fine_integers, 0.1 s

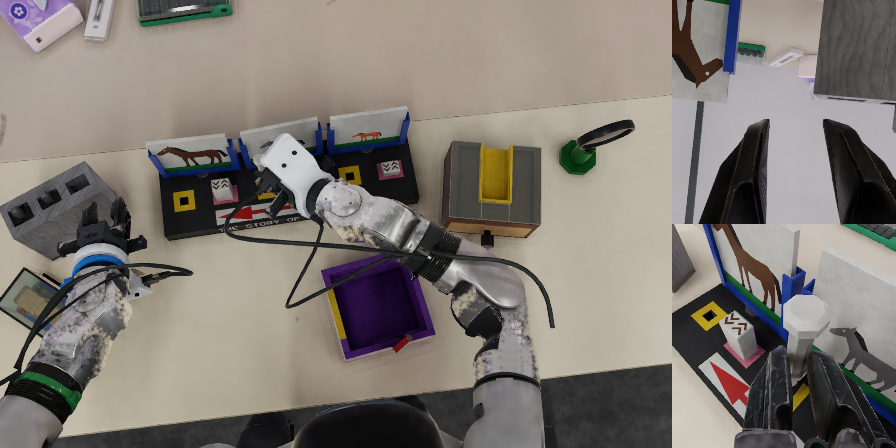R 399 78 106, 58 64 -50, 74 -67 -1, 11. L 357 276 151, 87 9 -49, -17 98 -12, 30. Camera 70 17 958, 28 -3 -96, -11 -99 0
39942,7765,10607,-22126,-9754,-12696,1075,35689,27578,15092,-2520,20646,-225,2983

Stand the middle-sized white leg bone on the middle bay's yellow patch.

39984,7778,10655,-22104,-9849,-12778,0,35290,30817,15684,-3636,20592,1213,3066
